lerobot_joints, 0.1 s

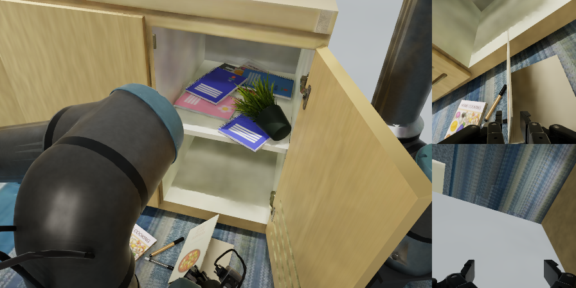R joints 15 -99 91 -91 -64 -71, 364 -852 870, 47 -2 -88, 2 100 -1, 88. L joints -23 -21 97 -128 -48 90, 116 -58 163, 79 16 -59, -30 -73 -61, 26. Camera -326 -4 1006, 77 -13 -63, -11 -99 6
{"right_j1.pos": 15.4, "right_j2.pos": -99.1, "right_j3.pos": 90.8, "right_j4.pos": -91.3, "right_j5.pos": -63.7, "right_j6.pos": -71.0, "right_grip.pos": 100, "left_j1.pos": -22.8, "left_j2.pos": -20.7, "left_j3.pos": 96.8, "left_j4.pos": -128.4, "left_j5.pos": -48.0, "left_j6.pos": 89.7, "left_grip.pos": 30}

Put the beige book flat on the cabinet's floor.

{"right_j1.pos": 15.4, "right_j2.pos": -99.1, "right_j3.pos": 90.8, "right_j4.pos": -91.3, "right_j5.pos": -63.7, "right_j6.pos": -71.0, "right_grip.pos": 100, "left_j1.pos": -22.6, "left_j2.pos": -20.4, "left_j3.pos": 96.9, "left_j4.pos": -128.8, "left_j5.pos": -48.1, "left_j6.pos": 89.8, "left_grip.pos": 30}
